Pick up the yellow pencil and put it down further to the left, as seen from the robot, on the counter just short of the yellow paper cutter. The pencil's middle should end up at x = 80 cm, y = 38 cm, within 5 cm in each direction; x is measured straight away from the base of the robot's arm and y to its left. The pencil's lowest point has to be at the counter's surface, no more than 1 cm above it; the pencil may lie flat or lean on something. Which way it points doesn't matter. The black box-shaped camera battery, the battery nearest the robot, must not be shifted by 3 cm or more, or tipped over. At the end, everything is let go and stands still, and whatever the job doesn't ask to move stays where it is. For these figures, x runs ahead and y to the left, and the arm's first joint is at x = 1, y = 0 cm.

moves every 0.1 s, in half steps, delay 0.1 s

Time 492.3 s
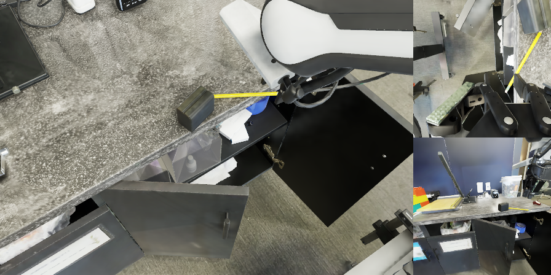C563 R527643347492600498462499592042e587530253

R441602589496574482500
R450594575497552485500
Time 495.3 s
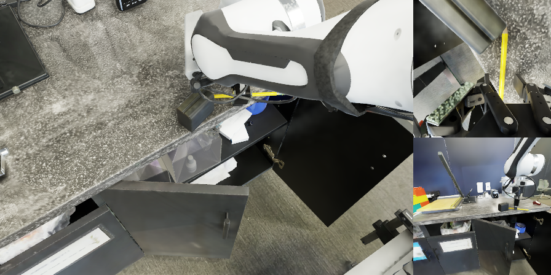C563 R516668361501600497496503600042e572556268

R496524507
R498530508
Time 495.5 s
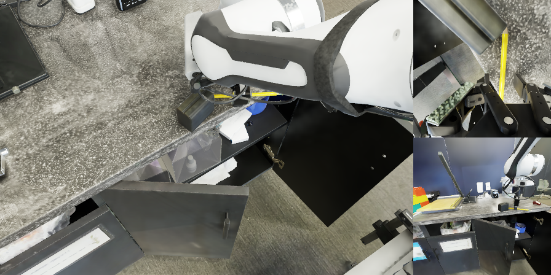C563 R516668361500600497496503600042e572557268

R498534508
R500500500500500500500
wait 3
R500500500500500500460
R500502500500500500460
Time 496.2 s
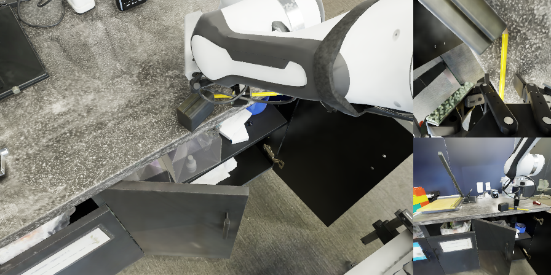C563 R516668361500600497496503600039e572557268

R500502500500500500461
R501504498500500500470
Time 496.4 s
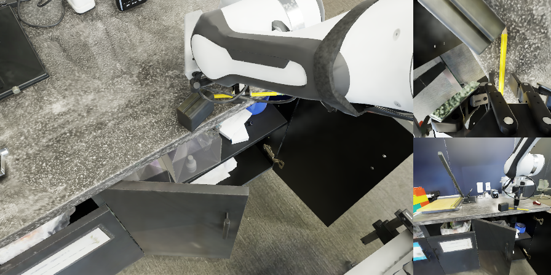C563 R516668361500600497496503600021e572557268

R501504498500500500479
R501504498500500500488
